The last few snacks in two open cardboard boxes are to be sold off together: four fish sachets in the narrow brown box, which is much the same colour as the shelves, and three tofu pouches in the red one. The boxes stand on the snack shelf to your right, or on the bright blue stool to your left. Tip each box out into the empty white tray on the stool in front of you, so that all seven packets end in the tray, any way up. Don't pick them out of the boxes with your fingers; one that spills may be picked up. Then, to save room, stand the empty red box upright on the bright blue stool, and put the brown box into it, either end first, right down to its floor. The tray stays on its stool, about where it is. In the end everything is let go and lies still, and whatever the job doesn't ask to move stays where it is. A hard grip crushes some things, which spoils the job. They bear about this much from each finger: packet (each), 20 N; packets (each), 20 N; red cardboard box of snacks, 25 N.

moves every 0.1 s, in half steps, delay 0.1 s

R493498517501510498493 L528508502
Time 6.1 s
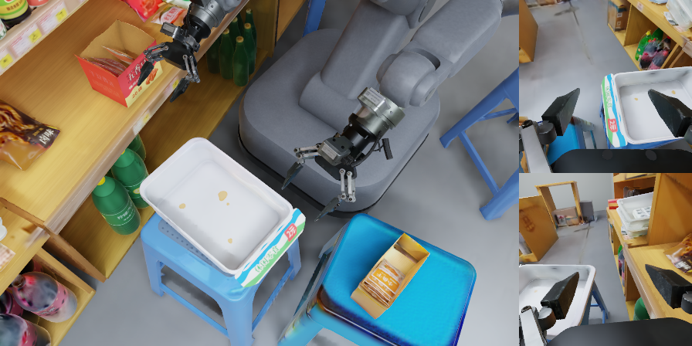C561 R443697408453526416413504549089e516634546 L518689338436556447435498576088e631640446

R488498535502520494493 L557518502499498502500
R490496544503524492486 L578526502e566458506
R487496544502524494486e516484516 L579530505498498499500e567454501
R487494542500524493486e503486517 L578528502
R492496540502522494486 L578530506500498500500
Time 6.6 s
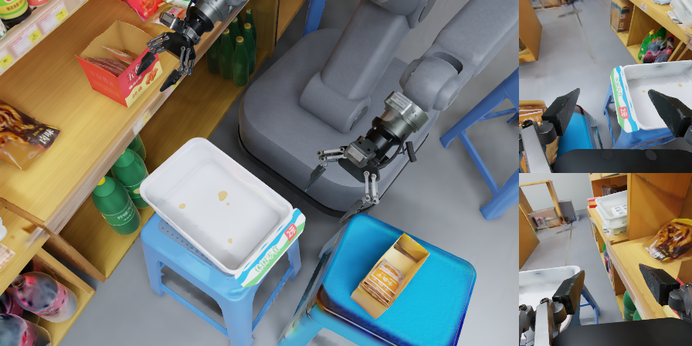C561 R439696417440530426424507565073e521632548 L532692339435554446435498576088e640634448

R495494540502522494486 L577528504
R491496542501524491486e511490509 L579532505498496499500
R492496526501516496486e487492513 L552522501
R497494522502512497486 L552524506e526474501
R496496531502518494486 L558522503e529470500
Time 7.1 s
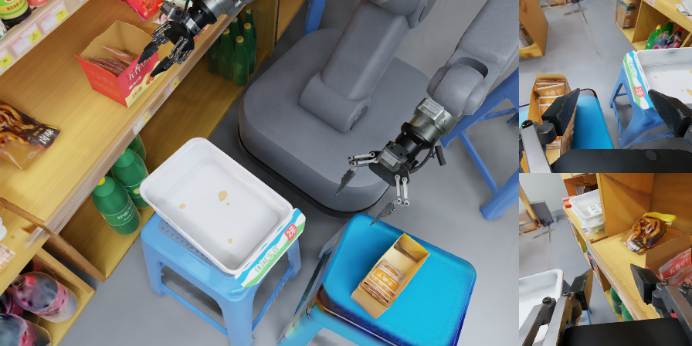C561 R436695427429534438437509577051e523630550 L547698340436552444433498575088e647626452

R492494540500524493488 L578536506499498497500
R495496525501516496493e484496509 L553524504
R495498525501516496500e473496511 L550526505
R494496527501518496500 L555526504499498502500
R495494533500522493500 L576540505
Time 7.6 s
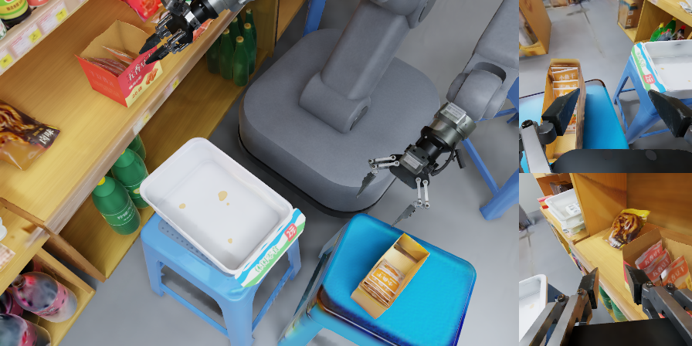C561 R434695435421539452452511587037e524629551 L560703340436551443433498574088e651621453

R497496522501514496500e489500502 L552530506
R494496523501516496500e479502505 L548530503501498498500
R495498525502518494500 L553534504499498502500
R495496528500522493500 L572548507
R497496519501514496500 L550534505
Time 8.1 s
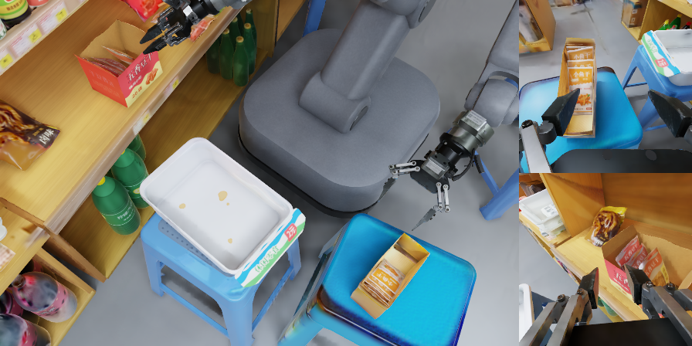C561 R432695442417543465466511593037e524630550 L571709342436550442432498573088e653619454

R495496521499516497500e477506499 L545536504501496498500
R494498530501522496500e471510497 L548540503
R498498525502522494500 L562554505503496499500
R499496512498512496500 L540536501
R499500519499518494500e488512489 L537536498
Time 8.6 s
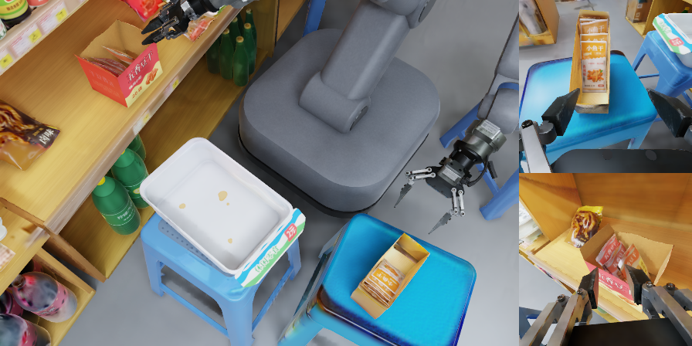C561 R431694450414547481485511598037e523632547 L585721344437551441430497572088e653620453

R498502535500528493500e483518482 L539540500499498502500
R498498518499520494500 L539540502
R499502519500524493500 L519522503
R500506532501532491500 L502506501
R503510528499536490500e508534445
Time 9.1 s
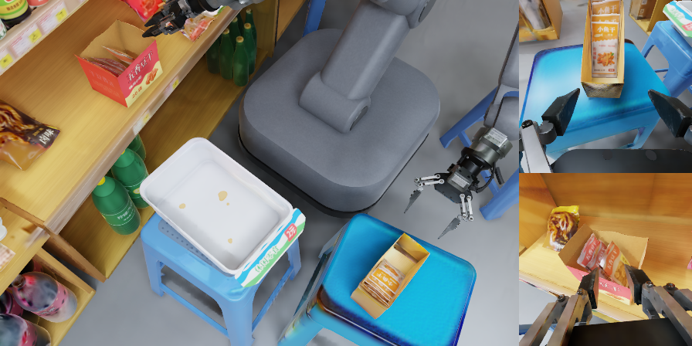C561 R431695458415553500507510599037e524636542 L591727343438551440429497571088e652622452

R502512526501534491500e499532448
R498506511499522494500
R503508507499520494500
R504510512502520494500
R502510508502520494500
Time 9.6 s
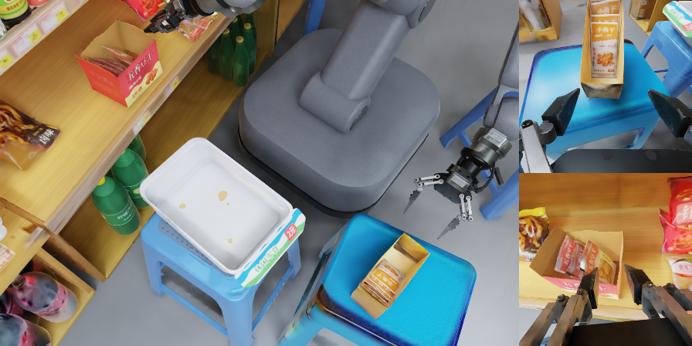C561 R432698464421558519530509595037e526642532 L591727343438551440429497571088e651622451

R500508507501516496500
R501508506501516496500
R504512508502520494500
R502510504501518496500
R502506501499510497500
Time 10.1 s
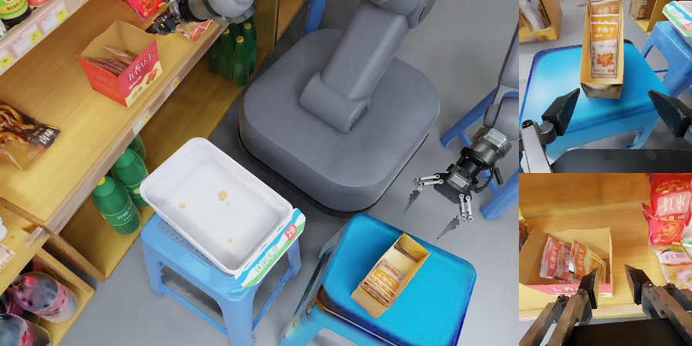C561 R433700466428561532545505589037e528646522 L591727344438551440429497571088e651622451

hold
hold
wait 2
L507510478500502500500
L513520458500504500500
L495528443
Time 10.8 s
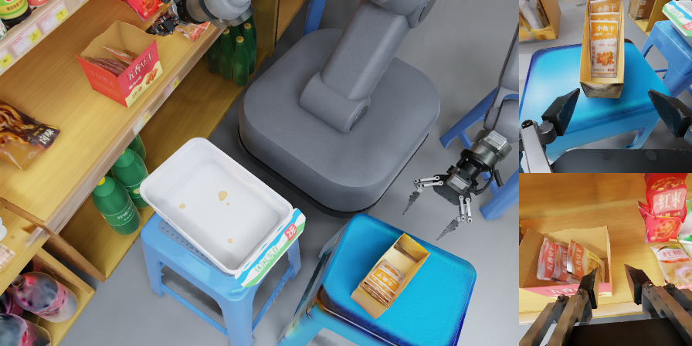C561 R433701466430562535548505587037e530646518 L591728343437551441430496571088e651623450

L471534447
L466526468
L477522473
L481524475
L481520475501500498492
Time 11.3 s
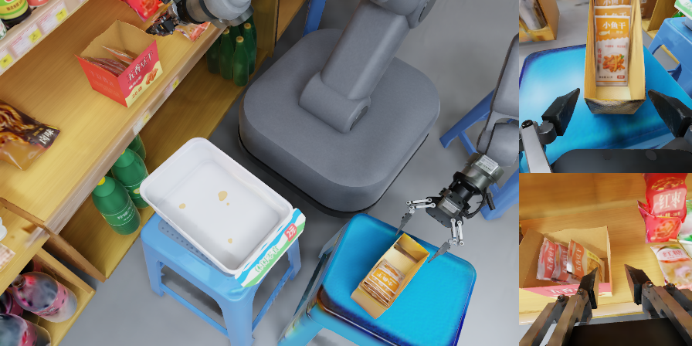C561 R433701466430562535549505587037e530646518 L586735332437551442431497572088e647631441

L485514480500500500492
L494508491500500500460
L499504497500500500460
L502502501501500498460
L503502499501500498460
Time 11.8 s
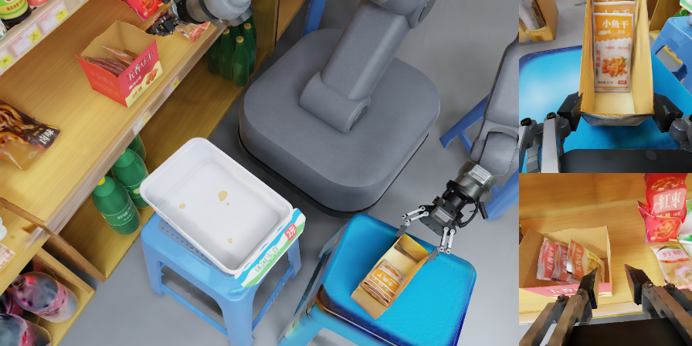C561 R433701466430562535549505587037e530646518 L583737329436551442431496572071e644633437

L503502499501500498460
L502502501500500500460
L500482500
L497462501
L489444498
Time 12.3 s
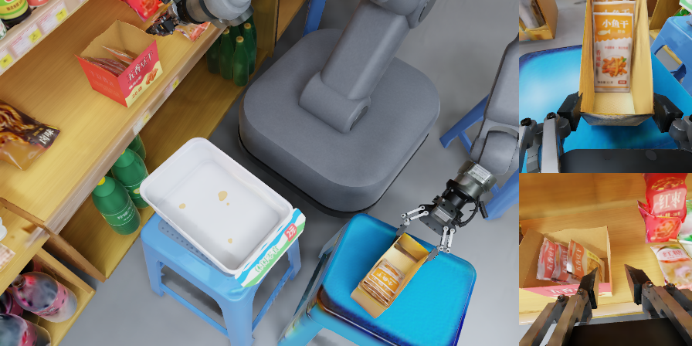C561 R433701466430562535549505587037e530646518 L583737329437551442431496572071e644633438

L485436490
L481436489
L480440491
L486460493
L493478493
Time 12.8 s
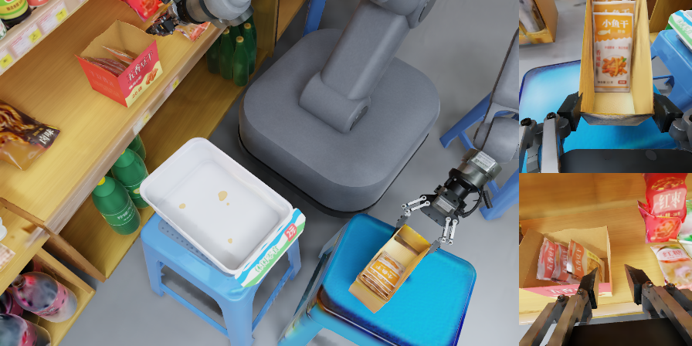C561 R433701466430562535549505587037e530646518 L579725330437552442431496572071e649628442

L502492494
L502492494
L502494494
L501496496
hold
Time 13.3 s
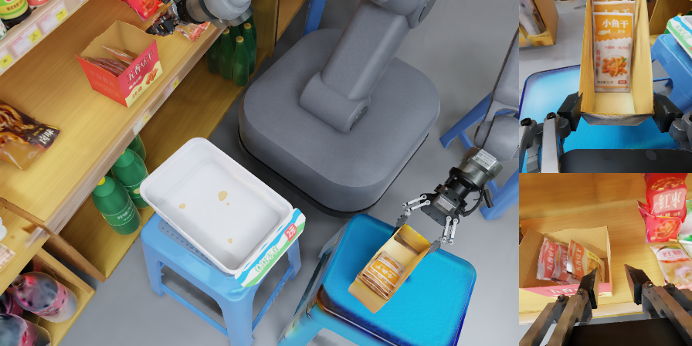C561 R433701466430562535549505587037e530646518 L579723329437551442431496572071e650627443

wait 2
R484522509 L482496498492504494490
R468544515 L467492495483508489490
R455552528502502501500 L444486494477512487490
R448550530e447506518 L436484495473512487490
R464530522e451504520 L452490499481508492490
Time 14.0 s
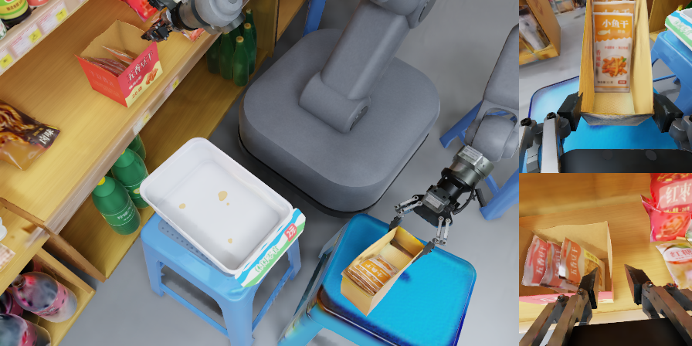C561 R427709469431563535549505587037e527647518 L573721327438549439436513575071e648629442

R468518515 L450490500481510492490
R474522509 L444488494474512485490
R476522515500500500493 L430484494470514484490
R478516514500502500493 L428482495470514484490
R488508507500500500486e473500511 L430484494470514484490
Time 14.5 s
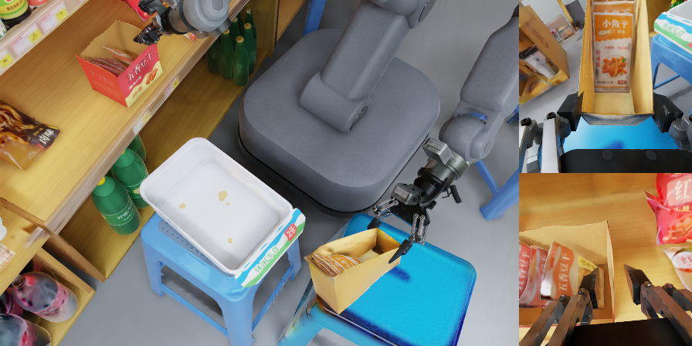C561 R420715473431562536549505587034e520648521 L560717325437542435447539576071e644633440

R494502501500500500486e475498512 L431484495470514484490
R497496498502498501486 L433486496470514484490
R499498497500500500486 L435486497470514484490
R498500499500500500489 L435488497470514484490
R498500499499500502491 L436488498470512484490
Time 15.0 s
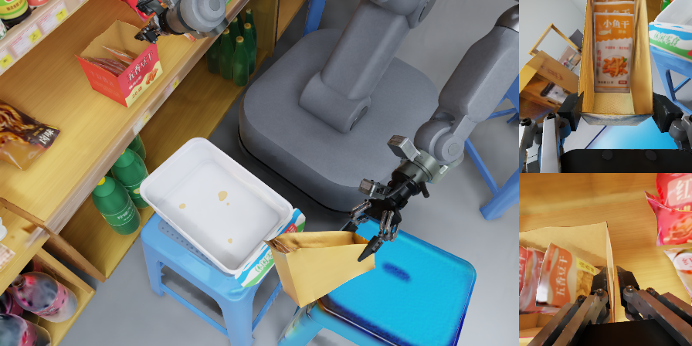C561 R419716474431562537550504587012e516647522 L544712323434533432465567566071e639638436

R500500500500500500493 L438488499470512484490
R500500500500500500495 L437488501470514484490
R502490501 L440488500468512483490
R501480503e492496512 L441488501467512485490
R498476503e493496514 L443488505468512486490
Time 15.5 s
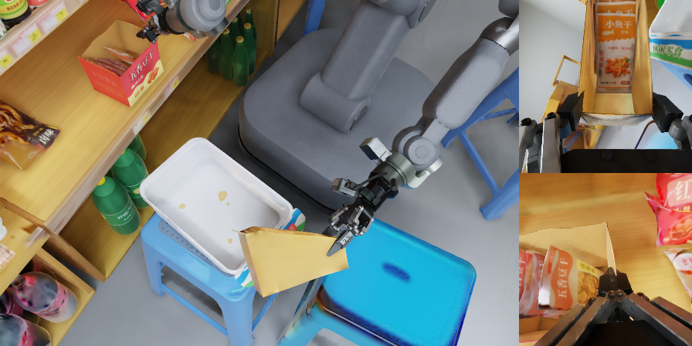C561 R420715474431562537550505586002e516647523 L530708323431523432483587546071e633642430

R494474506 L446490505468512486490
R497478508 L448488506467512485490
R497482512 L451488505467512485490
R495486511 L454488508466512487490
R496488514 L457486507465512488490
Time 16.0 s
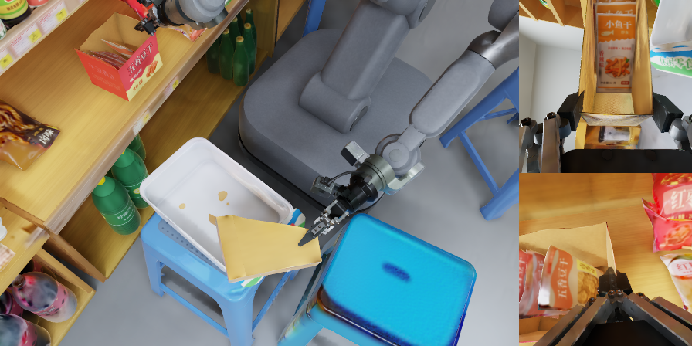C561 R419710476431562536550505587002e516646525 L517704324426512434500598518071e628645424

R495488511 L462488510465512488490
R495490511 L466486511466512489490
R496492509 L469486513465510491490
R496494509e512498501 L472484513462510492490
R497496505e511500498 L477484516463510494490
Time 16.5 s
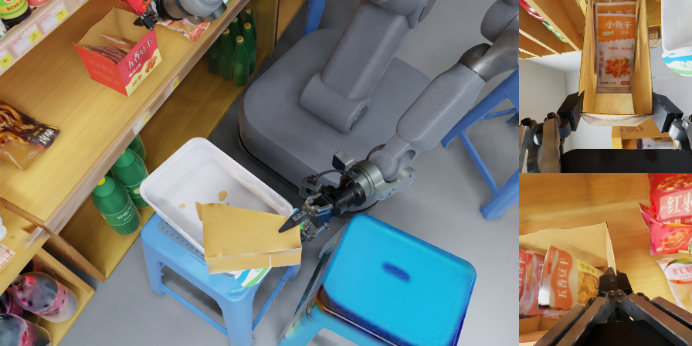C561 R418709478431562536550505587002e516646527 L509700327420498440509598485071e623646417

L479482517463510494490
L483484518463508494490
R498496499 L484480520462510496490
L488482521462510496490
L491482520463508497490
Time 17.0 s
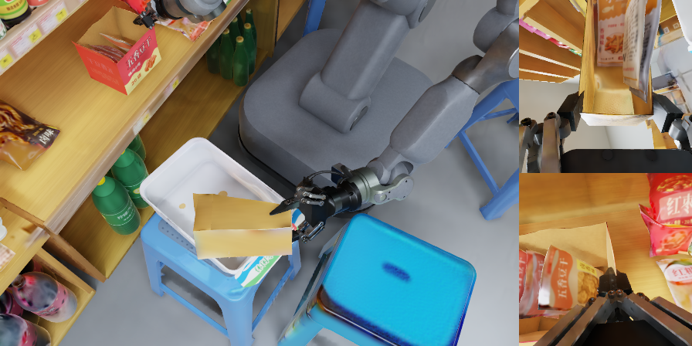C561 R418708478431562536550505587002e517645527 L505695331416484449511589455071e619647412

L495482521463508497490
L494482523462508499490
L496482524462508499490
L495486521465508498490
L496494517477506499490
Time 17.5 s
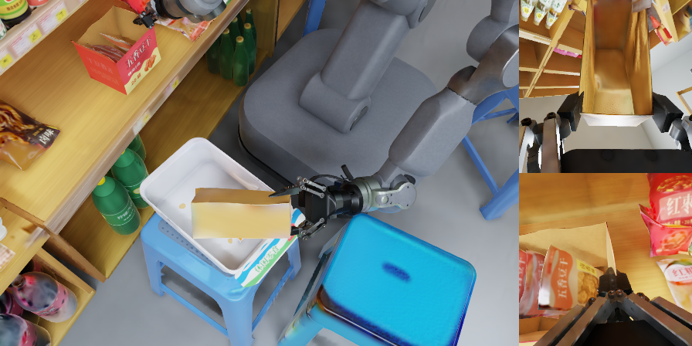C561 R418708478431562536550505587002e517645527 L505689337412469464507566425071e614648406

L497494512481504499490
L496494517481506499490
L496492517479506498490
L497494512484504499490e481506504
L498494513483506500490e478508504
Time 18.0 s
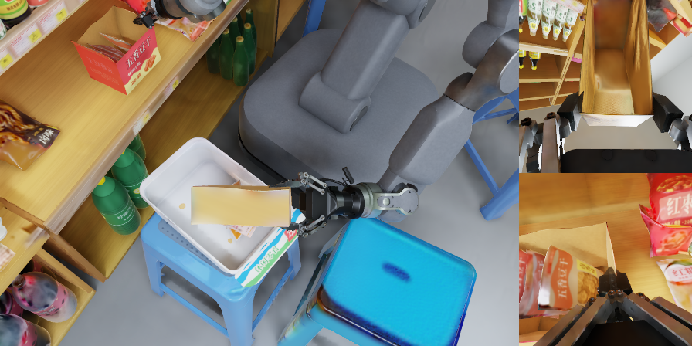C561 R418708478431562536550505587002e517645527 L504687341410464475504551414071e612648402

L502492508482502502490
L501496506483502500490
L497498505490502501490
L496500502
L496500502
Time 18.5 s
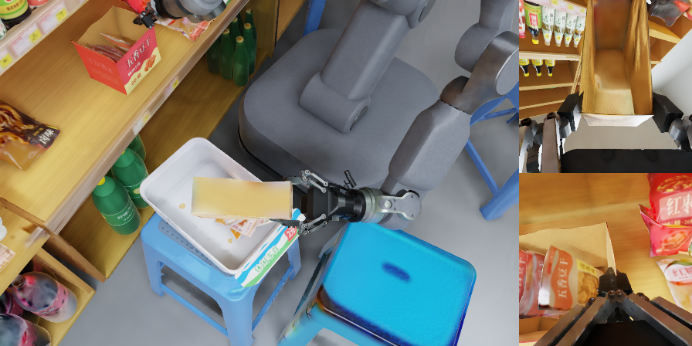C561 R418708478431562536550505587002e517645527 L505686342410461482501540408071e608648402

L498500503
L498500503
L498500503
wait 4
R500492486504492508499 L512502496512496503490
R497482472510484514499 L524504492522494507490
R500482454514478519499 L538508494529492510490
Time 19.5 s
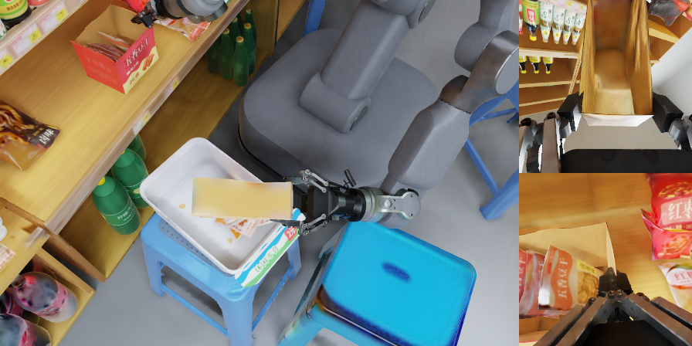C561 R417706477427558535547505588002e517645527 L506685342411460479502544410071e609649403

R497478447516474523499 L543508490534490513490
R496480437518472524499 L548510489536490515490
R495478436518472524499e499504490 L547510491536490515490
R493480435519472522499e501506488 L549510487536490515490
R495482439517472521499 L548512489536492515490
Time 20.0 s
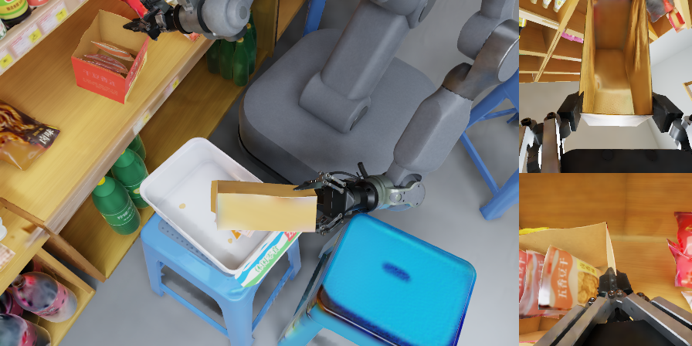C561 R415699465411538525527500596002e515646527 L516687339417459461502567426071e612650411

R495482436519472522499 L551512489535492516490
R492480437518472524499 L551514489537490517490
R494482433518472524499e487506487 L549516487537490517490
R496480435519474525499e491506484 L550514490534490518490
R502484436520476523499 L552514487534490518490
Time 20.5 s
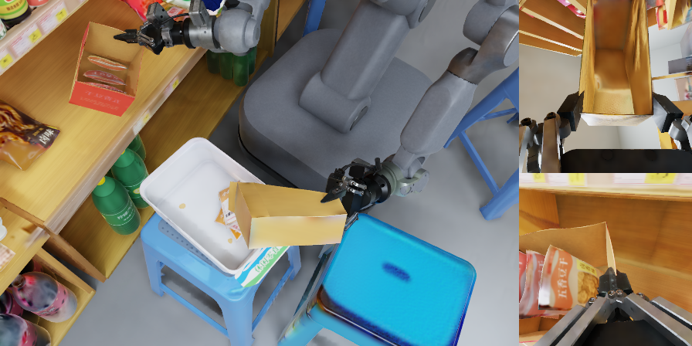C561 R413693449401515506504488599002e511647525 L528690335427464442495587452071e617649421

R504484433520476523499 L551518489535490519490e531488526
R507480432521476526499 L551518489534490518490e532488524
R510480432521476526499 L543520493534494518490
R516480433523478527499e489506481 L548520489534492518490
R520478434523480527499e494508477 L552518487533490520490
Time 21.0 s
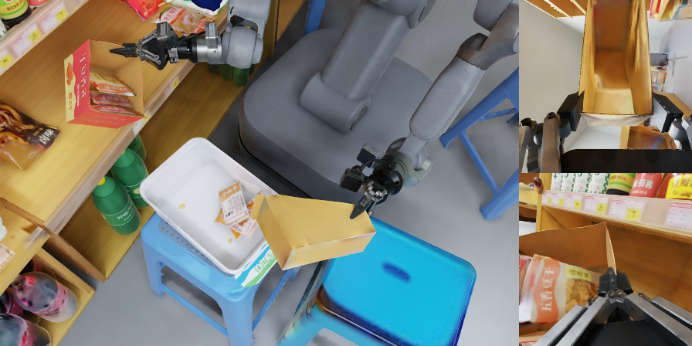C561 R415686431402490483487467593002e505648521 L543695330440475424481597483071e624647429

R528484437522482524499 L551518489533490520490
R531480436523482527499 L548520489533492520490
R520488460515490517499 L531510494518496512490e523488506
R521490461514492519499e500506483 L531510494518494512490e523488501
R532480449518488524499e500506478 L536518490528494516490
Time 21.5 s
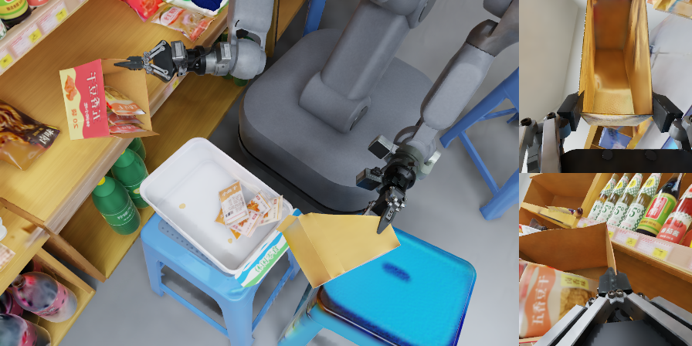C561 R421681417409475467484448584002e503650517 L554700326449487415467594505071e629644435

R525492463513492516499 L526514498519496511490
R526490465512492518499 L532510495518496512490
R537484452519490525499 L542518487527492518490
R528488461514492519499 L532512492518494512490
R532490463513492521499 L532510492518496512490e526484498
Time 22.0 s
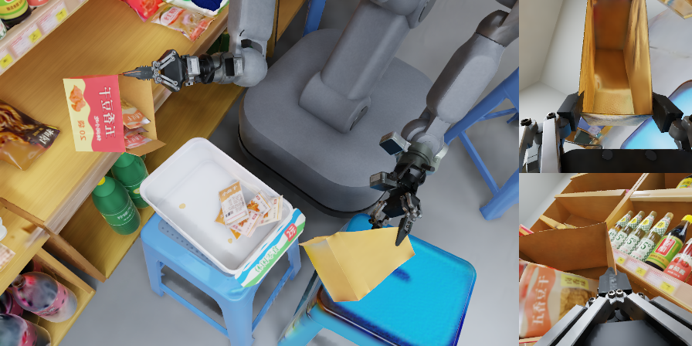C561 R428678408417465456488434575002e502651513 L563705324455498411455587521071e633641438

R542486456518492527499e499504480 L544520489527494518490e533480501
R531492465514494519499e504504486 L529512496518498512490
R530494470512496518499 L528512497518496512490
R540490459517494528499 L543520490527494518490
R551490452521490533499 L557520487530492523490
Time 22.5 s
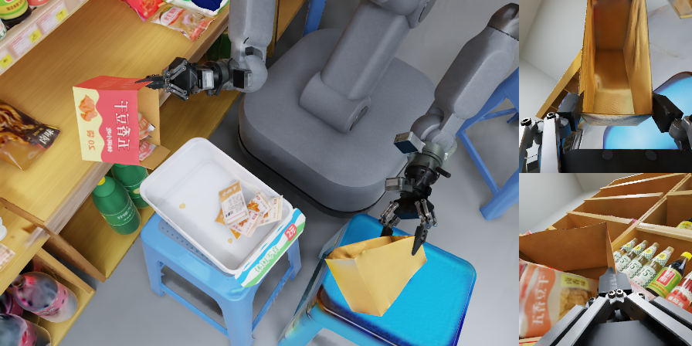C561 R437674398429456445499423564002e501651509 L572710322460511409442573535071e639637440

R553494454521490533499 L557518487530492523490
R552498462520492535499 L554518491530494523490
R549502466520492535499 L554516491529494522490
R547506469520492535499 L557518490529494522490
R547508474519492537499 L556518492529494525490
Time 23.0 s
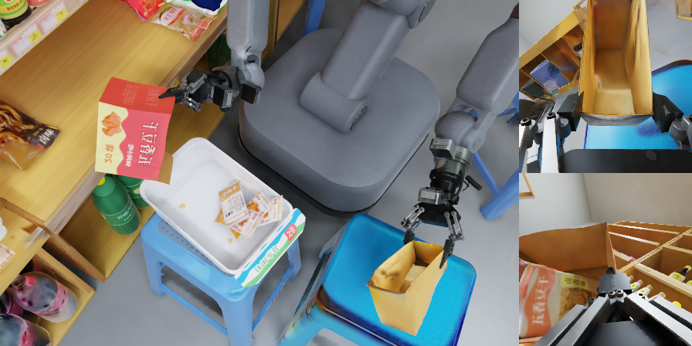C561 R451673388449448432520415549002e497652505 L587717319462529412426547548071e646631441

R545512480516492537499e491500489 L557518490529494525490
R543516483516492537499e492500490 L556520492529494522490
R534520489517494536499 L559522491529494522490
R536520490516494537499 L560524492530494523490
R536522493514492536499 L562534494530494520490
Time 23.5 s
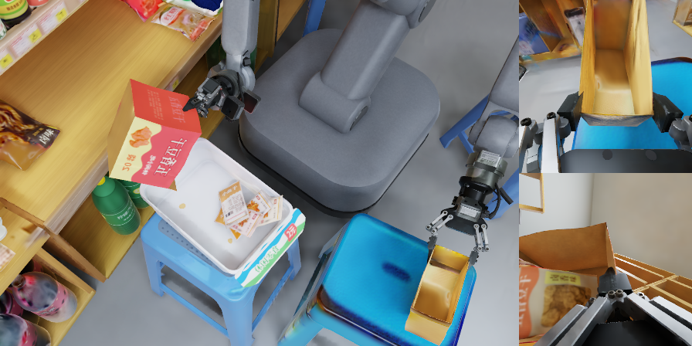C561 R462675383471446421544419539002e493651503 L601723317459544420415514551071e653625437

R538522494513490538499 L560540492528494519490
R537520496512490539499e488498499 L539548495517496511490
R536520497510490538499e492498502 L519548493
R524520500510492536499 L502542501
R529520500509490537499 L499536504
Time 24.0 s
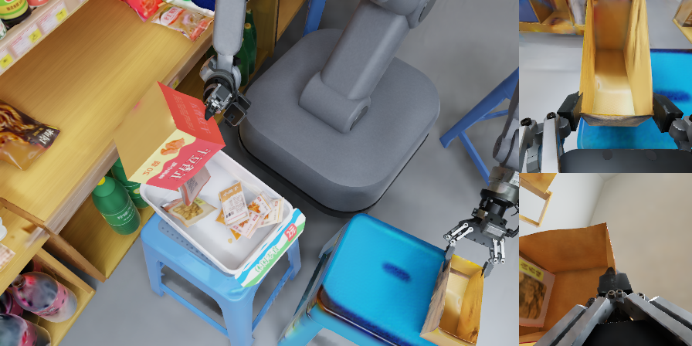C561 R473680381497450414566434536002e489651502 L610734316457551426413497549071e653626432

R529516500505488539499 L499518502502500501518
R533516498503486538499e512504493 L497506501502500501518
R518510498500492532499 L507486522500500500516
R509504497499494526499 L515466539500502500507
R504504501500498514499 L522454546
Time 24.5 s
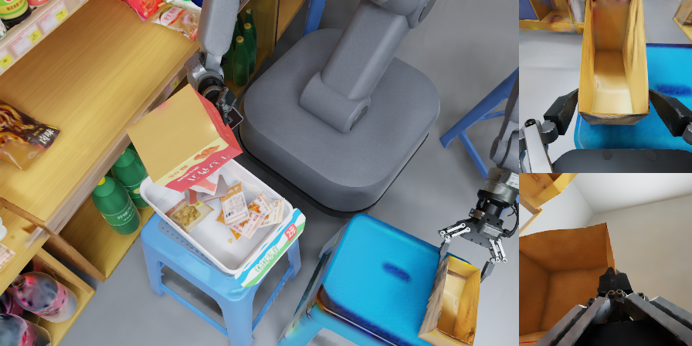C561 R483683380523456413580457543002e488651501 L611735318457551426413497548087e653626433

R493500500 L519452537
L514456529
L509466523
L508472517
L507474512
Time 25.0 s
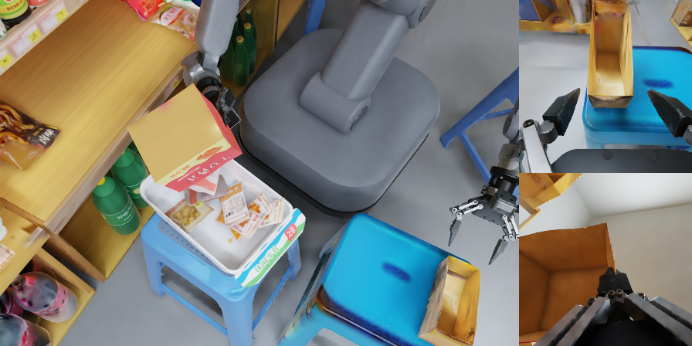C561 R483683380525457413581460543002e490651500 L615726326457552426413496549087e659617441

L506478509
L504482508
L503484507
L504486505
L504486505
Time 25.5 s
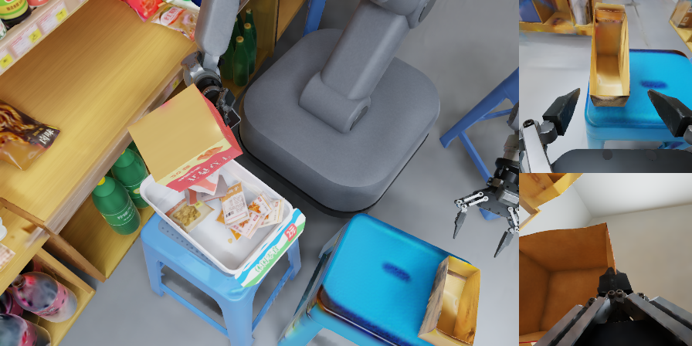C561 R483683380525457413581460543002e490651500 L616722329457552426413496549087e661613443

L504486505
L502490504
Re508502498 L502496501
Re510502499
hold
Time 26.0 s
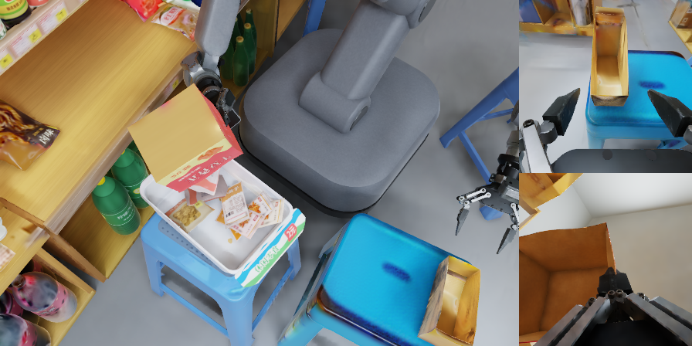C561 R483683380525457413581461543002e490651500 L617720330457552426413496549087e662611444

hold
hold
hold
hold
hold
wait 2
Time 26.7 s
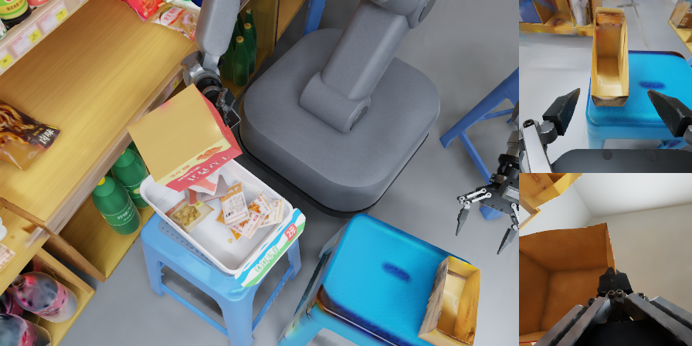C561 R483683380525457413581460543002e491651500 L617719330456551426413496549087e662611444

R505492482506498492499 L493492500499500502460
R510486463509496482499 L486484503498500503460
R521474447512494475499 L479474503495500504460
R525472437516494470499 L479472503495500504474
R531468436517492468499 L475470505494502506487
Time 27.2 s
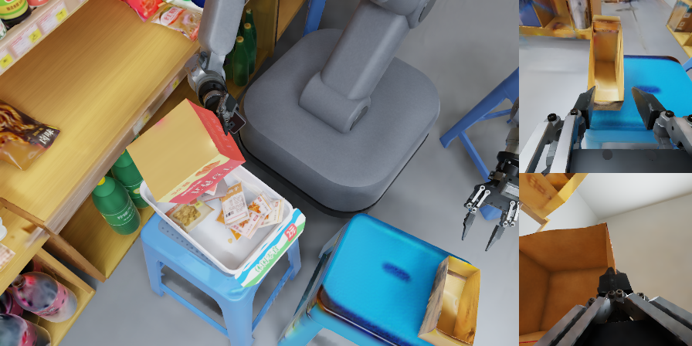C561 R484681372520462410574445540002e492651502 L615716330455549425413496549045e663610445

R531466436518492469499 L473468504494502506494
R530466438520492470499 L471466507496500507500
R529464442520494470499 L468462505493500507500
R530466445520494470499e483496510 L468460505493502507500
R531468446520494470499e478496504 L467462507494502506500
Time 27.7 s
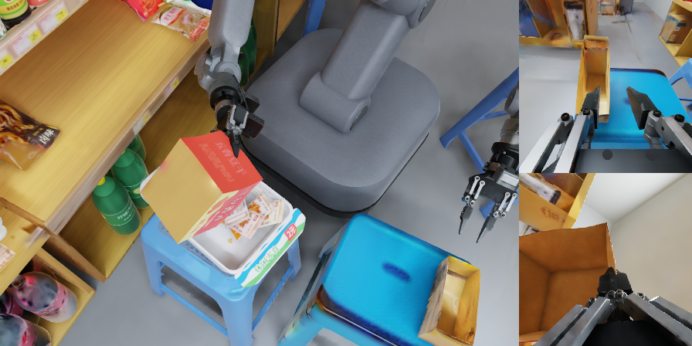C561 R489677356515475404552420529002e494651505 L608708331452543423414494551036e663608449

R537470448521490473499 L467462507493502507500e490500525
R536468450521492473499 L464462507493502507500e487504530
R531468454522494474499 L467464507493500507500
R533468455523494472499e488500492 L465462505493500507500
R535470459525496473499e486498488 L463466509494502508500
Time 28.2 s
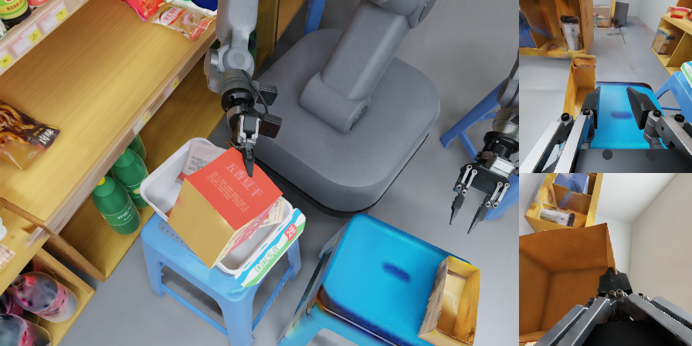C561 R497673343516493401527404511002e492651505 L600698332449535422415493553036e661608454

R538474461526494476499 L462466510496502507500
R541474465524494475499 L459468514496502507500e483508529
R538474465524496475499 L458470515493502507500e478512533
R536478469526496476499e485500468 L461470512493500507500
R534478470526496476499e474498463 L457470510493502507500
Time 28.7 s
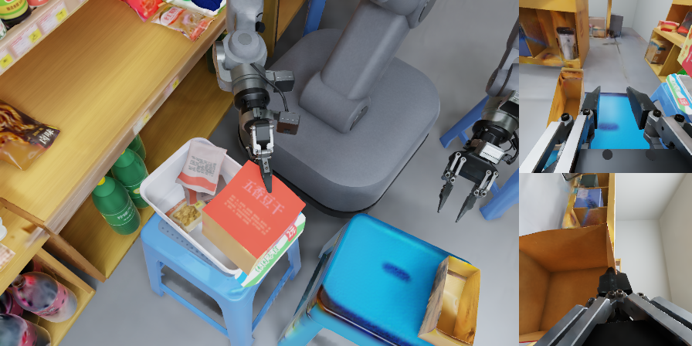C561 R506672335520514403504401486002e493652500 L591691335446529421416491554036e658609459

R538484475526494479499 L452474514494502508500
R542486477527496477499 L454478515496502507500
R545486480527498477499 L453478516496502507500
R541488482527498477499e474494449 L453480516494500508500e476516522
R543494486529498478499e461490447 L450484517494500508500e474518521
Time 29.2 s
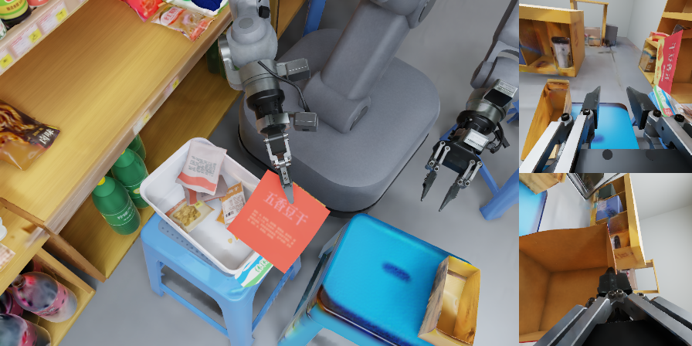C561 R516672331528535410483410460002e493652491 L581685338443522421418490556036e655610462

R544502491530496484499 L450486517496500507500
R554504495529496481499 L453488516496502507500
R554504498529498478499e482488447 L454490518496502507500
R545510501528500480499e469486453 L463494516
R535514505522498488499 L472496513498500503500
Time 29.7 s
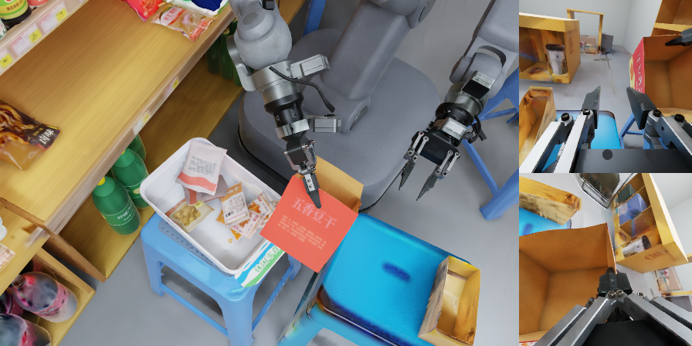C561 R529675331537552423468429437002e488650479 L571682343441516421419488558036e651614465

R531514504517500492499 L477496509e504504491
R525508502512500493499e471486475 L482498505e507502486
R522504503509500494499e458484477 L483500508
R509510504508498498499 L484498506498500503500
R513510506508498498499 L486498503
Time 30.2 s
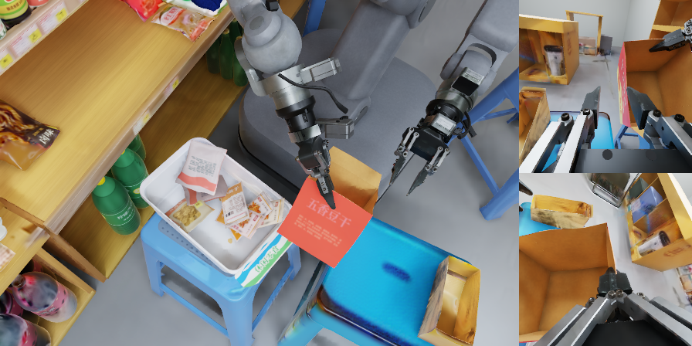C561 R535677332542558430463441429002e483647472 L567681344441514421419488558036e650615465

R514508504507500497499 L488502504e503502492
R517504504508500496499e471486483 L489500505e507500490
R516506506508500496499e463482480 L487500506
R503506502 L489498505
R502506501 L493498503
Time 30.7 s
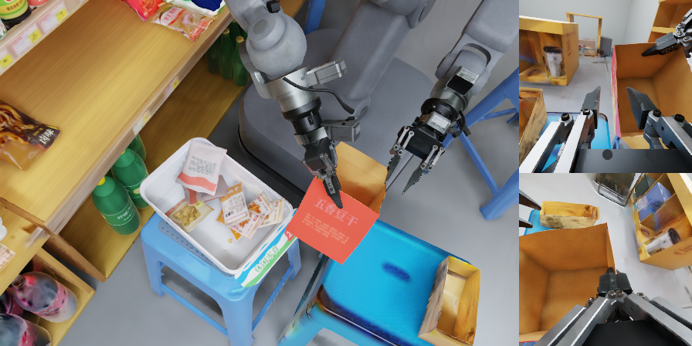C561 R539679333543561434461446425002e479645469 L565682345441513420419488558036e650615464

L494498501
L497500501
L497498501
L497498501
hold
hold
